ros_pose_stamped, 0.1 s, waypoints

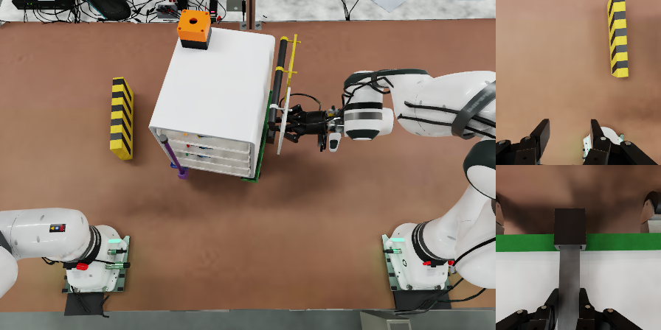R 380 -65 162, 16 92 -35, -99 17 0, 25. L 297 654 476, 0 0 -100, 2 -100 0, 50. Camera -98 20 1039, 36 0 -93, -1 -100 -1
right_pose: {position: {x: 0.3800, y: -0.0646, z: 0.1621}, orientation: {x: -0.531, y: 0.628, z: 0.366, w: 0.436}}
right_gripper: {position: 0.0249}
left_pose: {position: {x: 0.2970, y: 0.6537, z: 0.4763}, orientation: {x: 1.000, y: 0.012, z: -0.002, w: 0.001}}
left_gripper: {position: 0.0499}

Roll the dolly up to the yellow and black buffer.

right_pose: {position: {x: 0.4055, y: -0.0160, z: 0.1609}, orientation: {x: -0.544, y: 0.613, z: 0.379, w: 0.430}}
right_gripper: {position: 0.0002}
left_pose: {position: {x: 0.2977, y: 0.6545, z: 0.4765}, orientation: {x: 1.000, y: 0.011, z: -0.001, w: 0.002}}
left_gripper: {position: 0.0500}
